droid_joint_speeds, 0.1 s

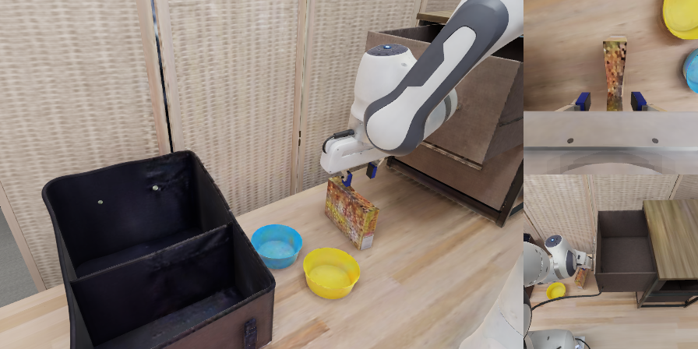R joints 6 -8 -14 -160 -21 159 64, 409 -50 166, 14 -12 -98, 16 98 -10, 56. Camera -69 515 588, 73 -46 -51, -53 -85 1

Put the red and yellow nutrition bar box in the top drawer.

[0.14, 0.09, -0.11, -0.03, 0.46, 0.18, -0.42, 0.29]
